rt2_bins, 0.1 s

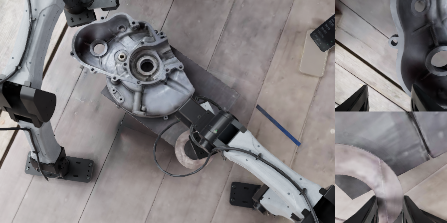R 129 -115 139, -3 -4 -100, 53 -85 1, 26. L 416 261 209, 17 -1 -99, -90 -40 -15, 43. Camera 57 -12 1066, 15 2 -99, 15 -99 0

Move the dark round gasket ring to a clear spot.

0 123 131 128 129 128 133 198 128 128 128 128 128 128 145
